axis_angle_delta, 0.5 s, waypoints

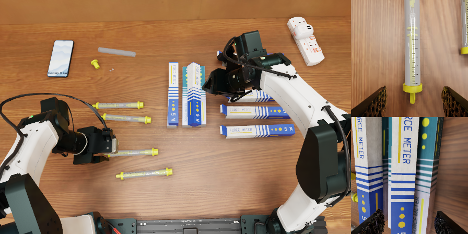R 404 -88 105, 20 50 -85, 5 -87 -50, 47. L 230 246 59, 0 -42 -91, -100 0 0, 50. Camera 68 26 801, 34 0 -94, -3 -100 -1

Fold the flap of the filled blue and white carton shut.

right position: 0.7 1.7 -0.9; rotation: 0.10 0.11 -0.99 5.4; gripper: 4.5
left position: 0.0 0.0 0.0; rotation: 0.12 0.14 0.98 0.1; gripper: 5.0
